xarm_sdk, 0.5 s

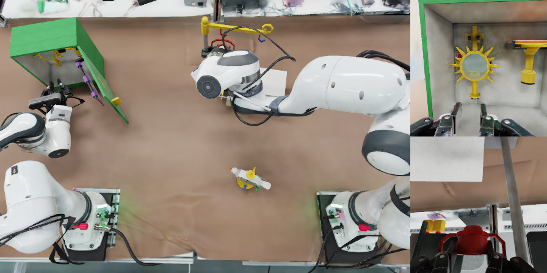R 578 -22 271, 80 -15 -58, 18 98 -1, 40. L 536 712 110, 96 28 -8, 28 -96 0, 27. Camera -38 26 1051, 32 2 -95, 0 -100 -2
right.set_servo_cartesian([578.2, -21.9, 270.6, -179.1, 54.7, 170.1])
right.set_gripper_position(398)
left.set_servo_cartesian([535.6, 711.7, 109.8, -177.1, -85.3, 13.4])
left.set_gripper_position(268)

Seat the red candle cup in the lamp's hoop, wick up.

right.set_servo_cartesian([577.9, -23.3, 271.3, -179.2, 54.9, 170.1])
right.set_gripper_position(548)
left.set_servo_cartesian([535.7, 711.6, 109.8, -177.4, -85.4, 13.7])
